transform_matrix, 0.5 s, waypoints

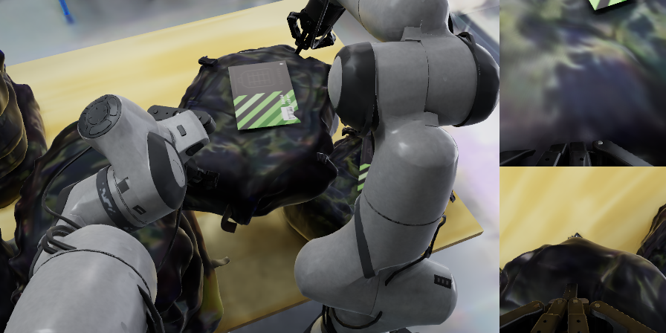R 491 -647 440, 27 23 -93, -87 -36 -34, 0. L 364 -208 448, -2 -43 -90, -90 -38 20, 0. Camera -77 119 1252, 41 -43 -81, -72 -69 0
right matrix: 0.418 -0.867 0.273 0.491 -0.903 -0.363 0.231 -0.647 -0.101 -0.343 -0.934 0.440; gripper: 0.000
left matrix: 0.432 -0.901 -0.023 0.364 -0.820 -0.382 -0.426 -0.208 0.375 0.203 -0.904 0.448; gripper: 0.000

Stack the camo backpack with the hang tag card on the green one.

right matrix: 0.401 -0.866 0.298 0.445 -0.902 -0.317 0.292 -0.659 -0.159 -0.386 -0.909 0.412
left matrix: 0.361 -0.932 -0.041 0.352 -0.826 -0.299 -0.478 -0.291 0.433 0.206 -0.878 0.430
